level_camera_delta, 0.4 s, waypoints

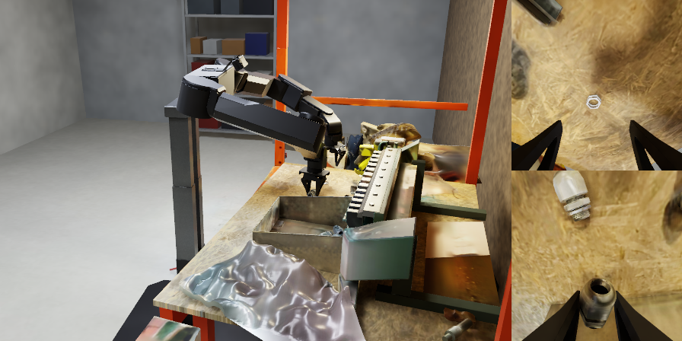R 217 716 1708, -3 100 -3, 89 1 -47, 33. L 318 695 1978, -1 100 0, -93 -1 -37, 68. Base. Camera 797, 0 34 94, 100 0 0

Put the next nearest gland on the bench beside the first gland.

R498540500497500502467 L500500500500501501501 B500500500
